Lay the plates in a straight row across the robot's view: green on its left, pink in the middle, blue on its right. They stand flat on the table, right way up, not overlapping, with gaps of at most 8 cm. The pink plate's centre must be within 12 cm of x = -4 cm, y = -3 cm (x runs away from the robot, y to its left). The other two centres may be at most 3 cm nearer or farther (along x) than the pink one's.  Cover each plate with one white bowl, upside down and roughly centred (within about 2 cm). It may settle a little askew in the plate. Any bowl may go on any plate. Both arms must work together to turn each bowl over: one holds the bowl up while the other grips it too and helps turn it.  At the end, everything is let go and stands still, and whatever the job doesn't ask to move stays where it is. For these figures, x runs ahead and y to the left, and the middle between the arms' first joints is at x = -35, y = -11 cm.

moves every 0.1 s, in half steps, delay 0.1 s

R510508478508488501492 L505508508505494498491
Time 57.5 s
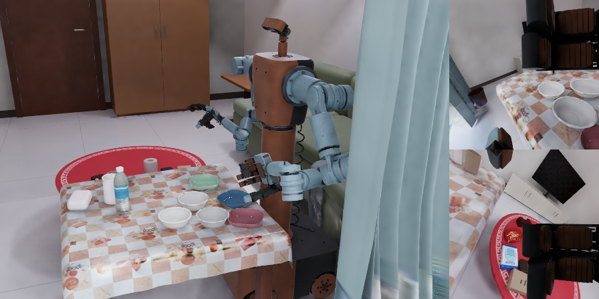C520 R459666809426561471537500407145e533663832 L512667605413537466464501593147e584653602

R520514456518474504492 L510514514509488493490
R536524426528456504482 L518530532518478485477
R545534406538444506484e530492528 L523542547526470482480e566534552
R549536401540440506481e523492530 L529548553528466481475e575534562
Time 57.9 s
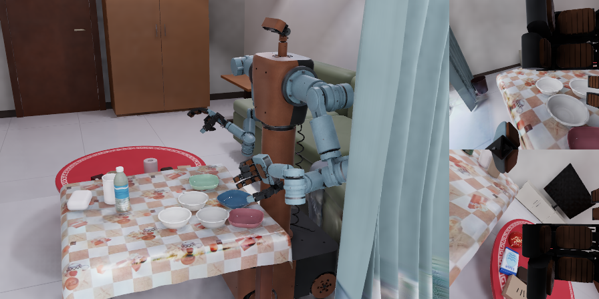C520 R465670793434565462562519424116e535662836 L514672612424550459448492585111e590658611

R551538402541442504485 L535552556530466477479
R552536400540440506480 L531550554531466479473
R550536399540440508485 L529550553531464479480
R549536401540440508480 L529550555532464478474
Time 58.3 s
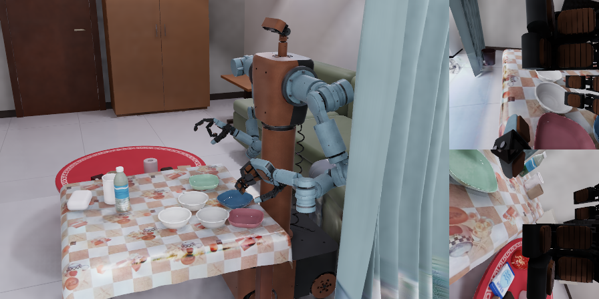C520 R476678771449575458586539466084e533661842 L521683624446572456426484565063e602664629

R549536401540440506485 L531550556529464479479
R549534401540440506480 L531550554529464479485
R549534401538440506485 L531550554532466478492
R549534403538440506480 L529548553531466479500
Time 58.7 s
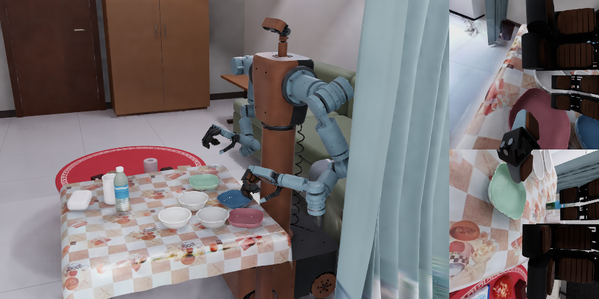C520 R485685751462584462588546513055e524660846 L526692634467587463411485543032e608665648

R549532403540440508485 L528546551528466481500
R547532402540440508489 L523536541521474482500
R547532402538442506494 L517526530516482487500
R545532401538442506500 L510514514508492495500
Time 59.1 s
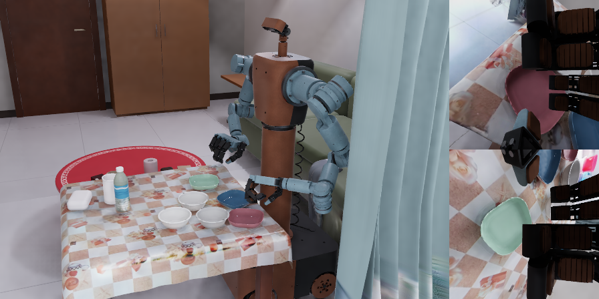C520 R495692729472593475568538563031e507658844 L531701644487596475402491519029e611662665

R546532400538440507500 L505506504
R542528403537444509500
R539526406535446509500
R527518431525460507500
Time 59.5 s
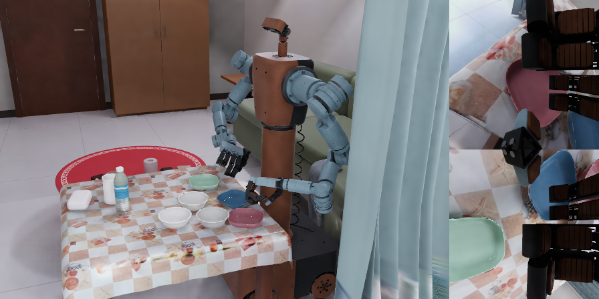C520 R506699707477597491533516593029e487651826 L532702645489597478402492517029e612661668

R511512459516476508500
R508508484508488503500
R498504499
R500506504
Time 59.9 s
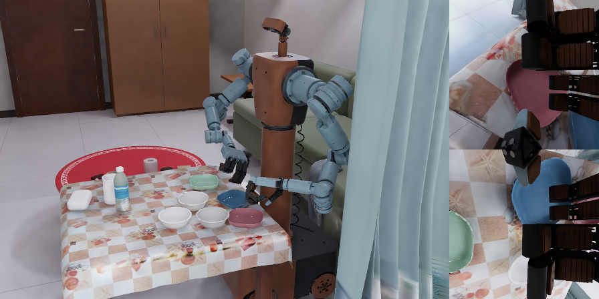C520 R509701699474597497517508598029e478642810 L532702645489597478402492517029e612661668

R499506504
R500504504
R500504504
R500504504
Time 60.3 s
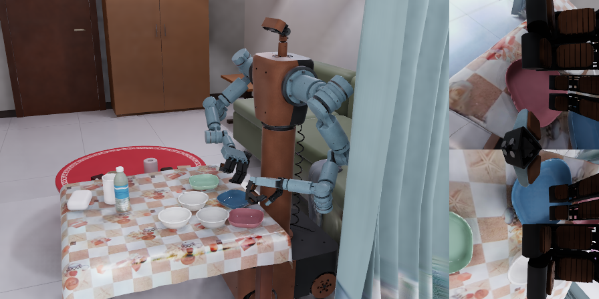C520 R509701699475597496517508598029e479642809 L532702645489597478402492517029e611661667

R500504506
R500504506
R500506504
R499506504
R499504504
R500504504
R500504504
R500504506
R500504506
R499506504
R499504504
R500504506
R500504504
R500506504
R500506504
R500504504
R498504506
R500504506
R505542510 L498536499
R509578516 L499570497
R507586515 L500574500
R503576510 L500568500
R502552507502500501485 L500544500501498498486
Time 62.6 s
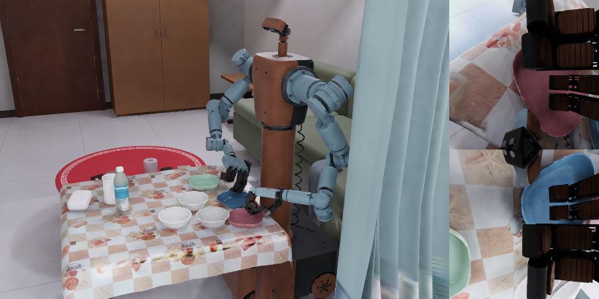C520 R510714700475597496517508598029e483645806 L532715645488597477402492517029e610662665

R502528505502500501485 L500522500501498498486
R502518505501500498484 L500514500500500500484
R500516506501500498487 L500510500502500501487
R500512506 L500506500
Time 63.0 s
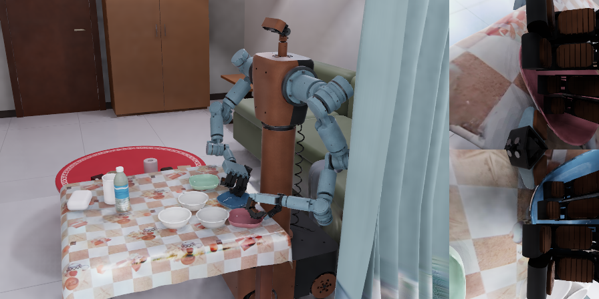C520 R510719700475597496517509598004e487647803 L532720645489597477402492517006e608663663

R500508506
R500506506
R500506506
R500506506
R500506506
R502506507
R502506507
R500480504 L510492502
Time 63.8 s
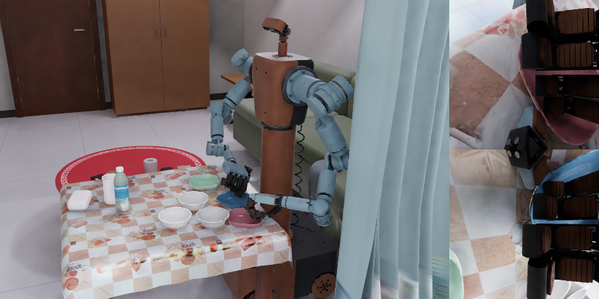C520 R510720700475597495517509598001e487647804 L531720645488597478402492517005e608663663

R500456504 L519482501
R496424516503504499500 L521454501
R492400523503506499500 L516428502
R480410554501514496500 L507418505498508499500
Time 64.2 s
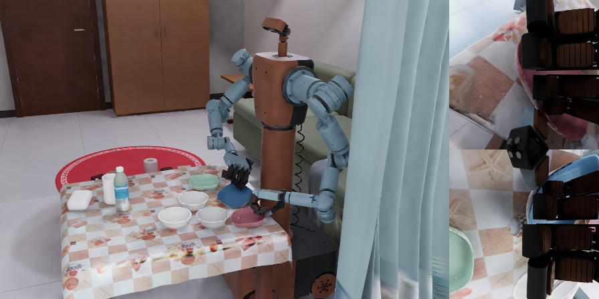C520 R511708702473596497517508598000e483646811 L535714645489597478402493517000e611662664

R469428584499520497500 L500416506498518499500
R464450604501522496500 L481432527497534501500
R462460610502522494500 L468448548497546501500
R463468612502522494500 L457468559497552503500
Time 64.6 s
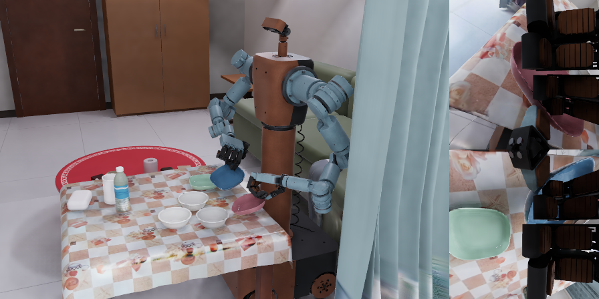C520 R504692718473596500531509595000e486649837 L533698650486597481406493534000e611662661

R462474614501522496500 L452488566497552503500
R462478614501522496500 L451498569499552502500
R460480613503522499500 L451504569500552500500
R462478614503522499500 L448506571500552500500
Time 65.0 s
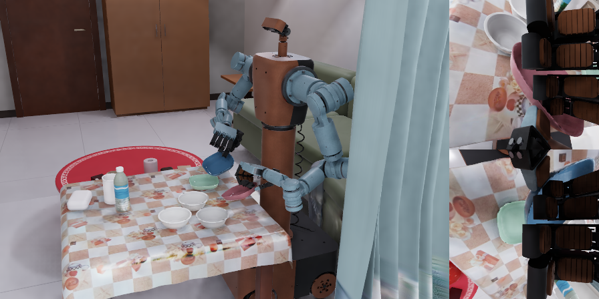C520 R495685741475597504546508589000e495646862 L524696665479597487427493568000e598666650

R462478614503522499500 L448506571499552502500
R464480610503520499500 L456504561499546502500
R466482605503518499500 L464502553500540500500
R475488574502512501500 L474502535500526500500
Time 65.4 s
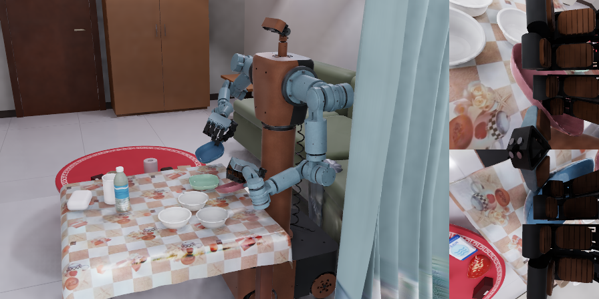C520 R486680764476597508560508580000e501632880 L515698679475597495456493590000e578664643

R486494548502508501500 L482500521502516501500
R495498524 L492500510502508501500
R501504509 L497498503
R503504503
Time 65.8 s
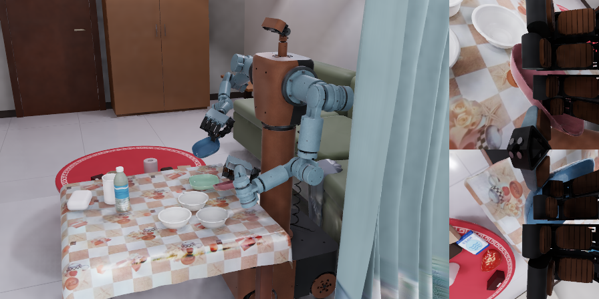C520 R483678772476597510564508577000e502623886 L512698683475597498466493594000e568661641

R503502503
R503502503
R503502503
R503502503
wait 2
L505530504500512500500
L509562505500524500500
L511564493499514497500
L511560483
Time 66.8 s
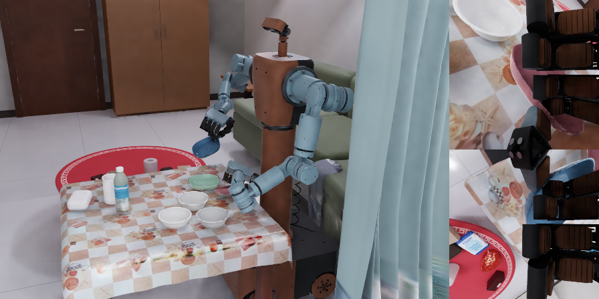C520 R483678772476597510564508577000e502623886 L513706684473596501475492597000e564659639

L509558482
L507550486
L506534489
L503520492
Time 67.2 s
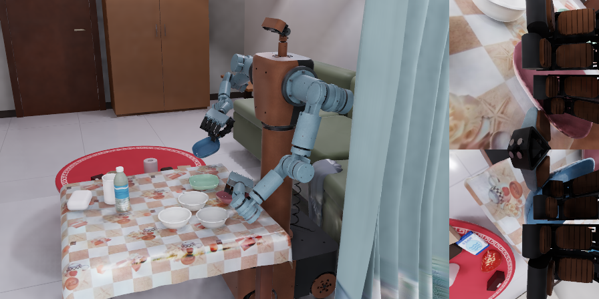C520 R483678772476597510564508577000e502623886 L515717681473596501476492597001e559657635

L503498499501500498524
L504480501501500498524
L502488501499500502516
hold
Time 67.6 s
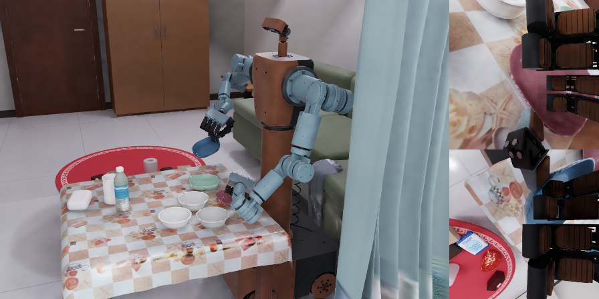C520 R483678772476597510564508577000e502623886 L515717681474597501475493597023e559656635

hold
hold
hold
L500472500
L500446500
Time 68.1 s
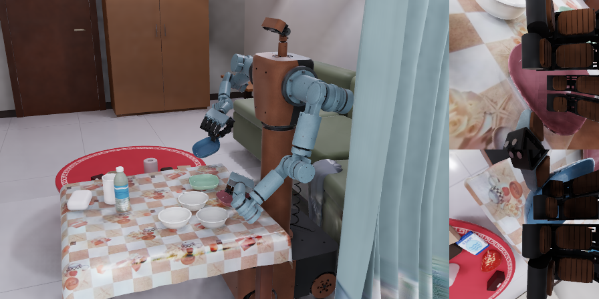C520 R483678772476597510564508577000e502623886 L515715680475597501475493597023e561657636

L477442534499486502500
L454444568499472502500
L440470593501464503505
L432496603502460501505
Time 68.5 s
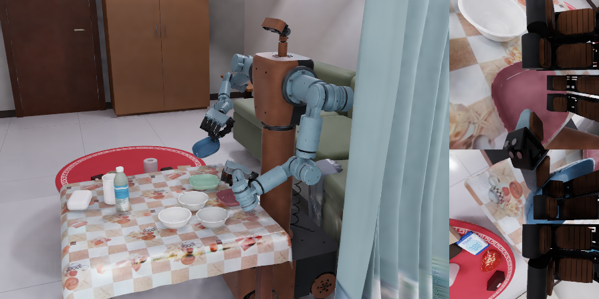C520 R483678772476597510564508577000e502623886 L508705689475597496462494592024e568661645

L433508606503460499505
L433512606502462501500
L436512604502462501500
L439512601503464499500
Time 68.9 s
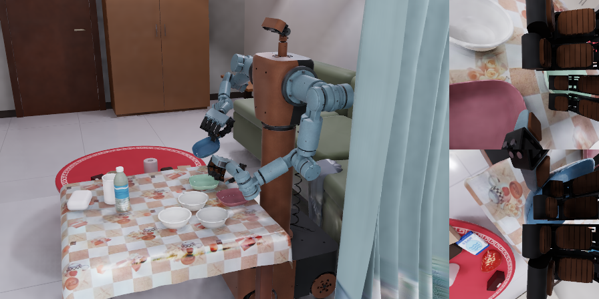C520 R483678772476597510564508577000e502623886 L491707713477596488433493574029e572659665

L458508574503474499500
L476502549503484499500
L488502521501492498500
L497500508
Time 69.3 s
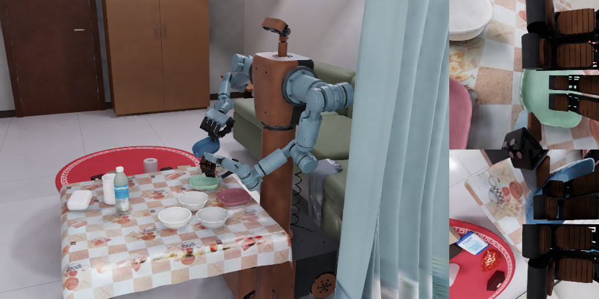C520 R483678772476597510564508577000e502623886 L485708724479597486424493564029e572655676

hold
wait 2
L499522497
L498544493
L500548494
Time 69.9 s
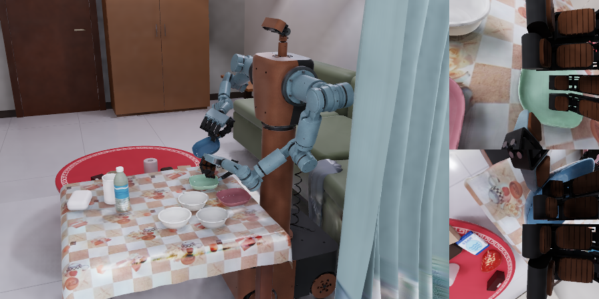C520 R483678772476597510564508577000e502623886 L485711725479597486424493564029e570654676

L499544497
L500532500500500500486
L500518500500500500486
L500512500500500500485
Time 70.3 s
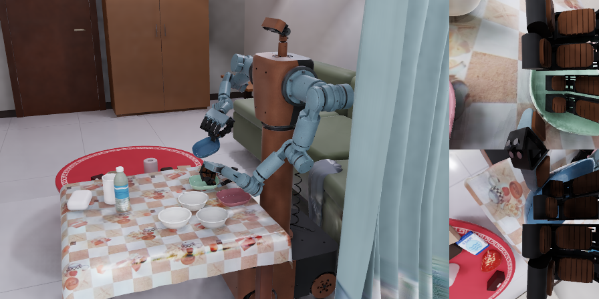C520 R483678772476597510564508577000e502623886 L485719724479597485424493564015e566654672

L501510498500500500488e494504483
L501506498e497504486
L501504498
hold
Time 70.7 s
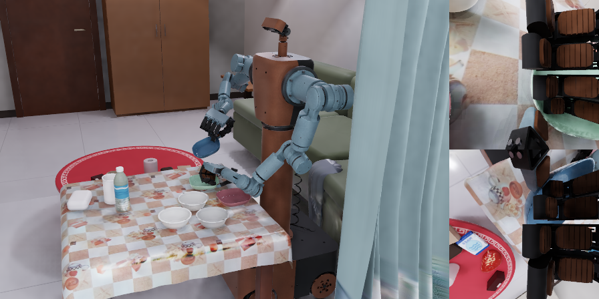C520 R483678772476597510564508577000e502623886 L484720724478597486424492564001e565654671

hold
L500476500
L500452500
L505418493
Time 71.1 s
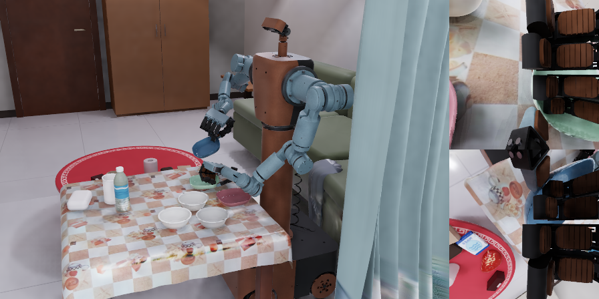C520 R483678772476597510564508577000e502623886 L484718724480597486423493564001e568655671

L509392486499498502500
L531412452499496502500
L549440418499494502500e574528467
R506510483 L559468402497494501500e572530454
